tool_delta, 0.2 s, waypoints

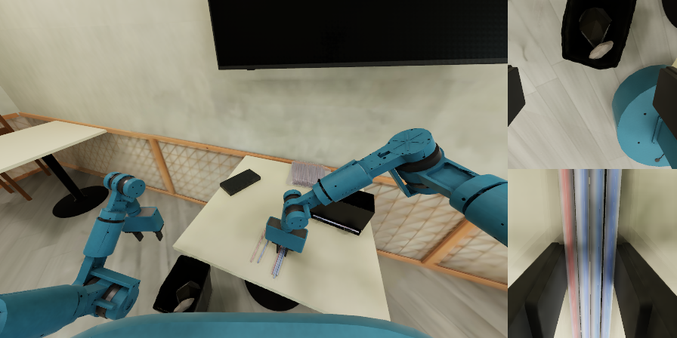R 114 671 375, -1 100 0, 91 1 -42, 25. L -420 631 411, 0 100 1, 100 0 1, 72. Base. Camera 684, 0 58 82, 100 0 0

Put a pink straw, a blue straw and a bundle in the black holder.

R500500500500500500498 L500500500500500500500 B500500500
